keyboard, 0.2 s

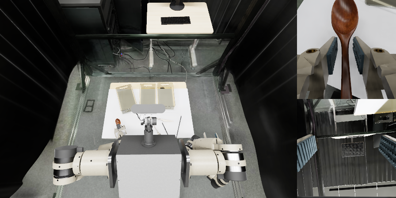R 443 1113 324, 0 28 96, -100 -8 3, 76. L -253 1221 410, -23 81 54, 92 0 39, 21. Camera 1303, -1 87 48, 100 1 0

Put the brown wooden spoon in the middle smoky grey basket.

L> a1 r12 x21
